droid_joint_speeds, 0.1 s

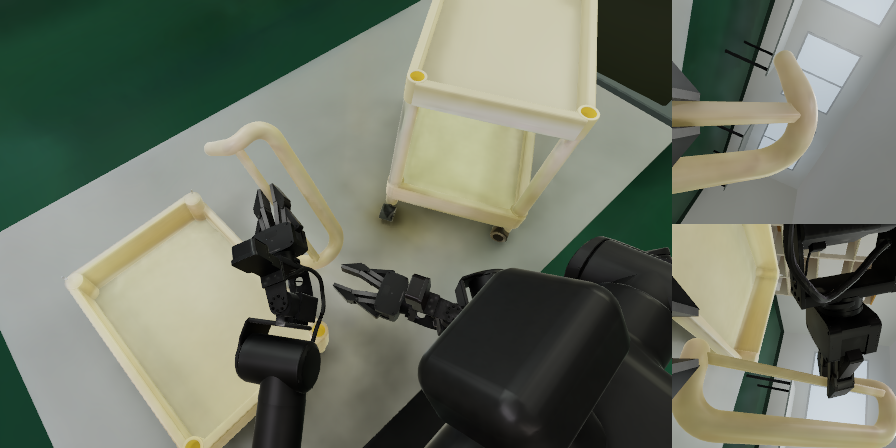R joints 18 -44 38 -131 -11 2 -29, 346 -75 197, 92 39 -8, 40 -90 15, 33. L joints -19 19 -43 -113 46 5 24, 517 -47 330, 87 -48 10, -48 -77 42, 19. Camera 112 164 980, 37 -34 -86, -68 -73 0

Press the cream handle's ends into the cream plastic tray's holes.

[0.20, -0.47, 0.02, 0.03, 0.16, -0.24, 0.24, 0.31, -0.11, 0.49, 0.20, -0.35, 0.66, 0.56, -0.21, 1.00]
